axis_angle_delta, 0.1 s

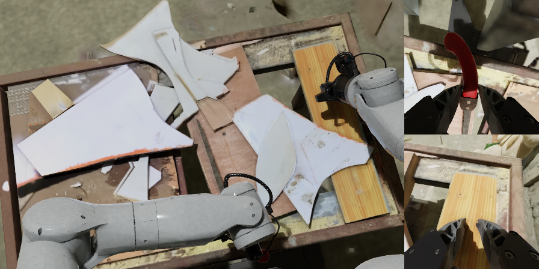R 471 -389 28, 46 7 -88, 16 -99 0, 25. L 176 -80 66, 0 0 -100, -23 97 0, 29. Camera 98 13 1205, 26 -5 -97, -19 -98 0

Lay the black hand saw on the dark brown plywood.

right position: 0.0 0.0 0.0; gripper: 2.6
left position: 0.8 4.2 2.1; rotation: -0.02 -0.01 1.00 12.3; gripper: 1.2
